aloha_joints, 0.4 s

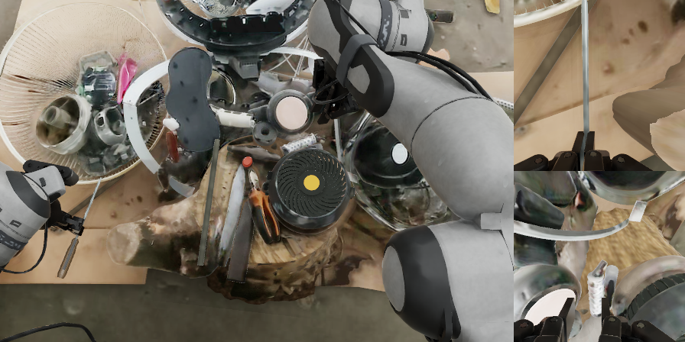R joints 9 46 4 -78 16 105 68, 615 -97 85, -37 22 -90, -85 -47 23, 28. L joints 29 42 -8 -137 -32 165 63, 364 410 -138, -10 -30 -95, -15 -94 31, 5. Camera 196 -17 1104, 27 3 -96, 11 -99 0
[0.499, 0.740, -0.145, -2.393, -0.561, 2.879, 1.096, 0.06, 0.163, 0.804, 0.064, -1.364, 0.271, 1.828, 1.195, 0.32]

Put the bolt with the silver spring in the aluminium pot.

[0.519, 0.789, -0.165, -2.391, -0.581, 2.926, 1.127, 0.00, 0.164, 0.795, 0.067, -1.440, 0.279, 1.897, 1.195, 0.32]
